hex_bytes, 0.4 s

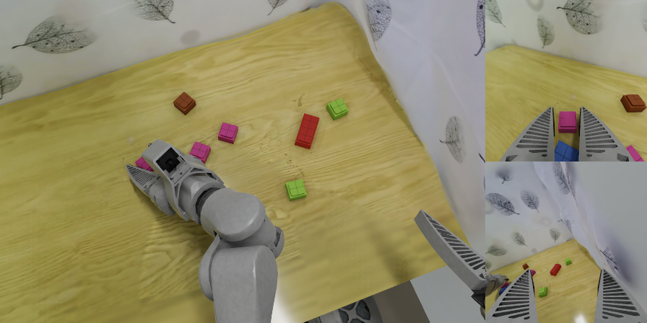R 299 611 154, -29 39 87, 93 32 16, 119. L -186 800 311, -58 61 53, 67 0 74, 47. Camera 831, 0 93 36, 100 0 0

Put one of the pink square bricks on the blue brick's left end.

8008008008008008000307EF8018207FC80480EF7F
